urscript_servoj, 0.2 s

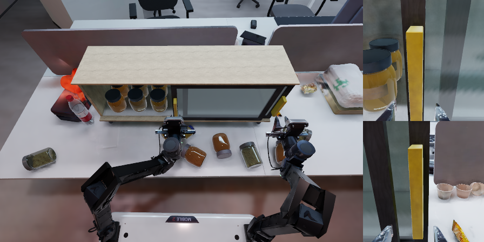R joints -30 92 39 55 -29 1, 437 -447 212, 100 1 1, 1 -100 0, 37. L joints -46 108 60 53 -47 4, 442 30 217, 100 1 1, 1 -100 0, 36. Camera 6 -15 891, 52 2 -85, 2 -100 -1
servoj([-0.5173, 1.6027, 0.6848, 0.9645, -0.5091, 0.0108]) # right
rq_move(150) # right
servoj([-0.8104, 1.8917, 1.0536, 0.9189, -0.8147, 0.0642]) # left
rq_move(152) # left

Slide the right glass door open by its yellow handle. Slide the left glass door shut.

servoj([-0.4839, 1.6632, 0.7658, 0.9444, -0.4739, 0.0089]) # right
servoj([-0.7708, 1.9376, 1.1271, 0.8877, -0.7761, 0.0612]) # left
rq_move(155) # left
